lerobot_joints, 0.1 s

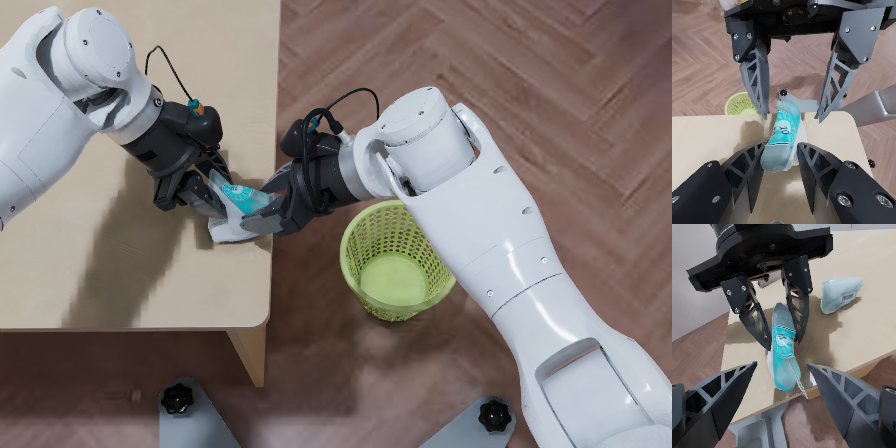R joints -54 -82 51 -60 7 37 61, 458 108 50, -2 80 -60, 90 -25 -35, 65. L joints 34 -56 -27 -54 -8 10 -83, 466 158 50, -18 -50 -85, -98 5 17, 32. Camera 82 -4 818, 42 2 -91, 4 -100 0
{"right_j1.pos": -53.7, "right_j2.pos": -82.2, "right_j3.pos": 50.9, "right_j4.pos": -60.4, "right_j5.pos": 6.7, "right_j6.pos": 37.2, "right_j7.pos": 60.7, "right_grip.pos": 76, "left_j1.pos": 33.6, "left_j2.pos": -56.0, "left_j3.pos": -27.3, "left_j4.pos": -53.6, "left_j5.pos": -7.7, "left_j6.pos": 9.8, "left_j7.pos": -82.6, "left_grip.pos": 38}

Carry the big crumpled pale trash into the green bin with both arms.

{"right_j1.pos": -53.6, "right_j2.pos": -82.9, "right_j3.pos": 50.7, "right_j4.pos": -59.3, "right_j5.pos": 6.5, "right_j6.pos": 36.6, "right_j7.pos": 60.3, "right_grip.pos": 76, "left_j1.pos": 33.6, "left_j2.pos": -55.8, "left_j3.pos": -27.1, "left_j4.pos": -53.8, "left_j5.pos": -7.5, "left_j6.pos": 9.9, "left_j7.pos": -82.5, "left_grip.pos": 0}
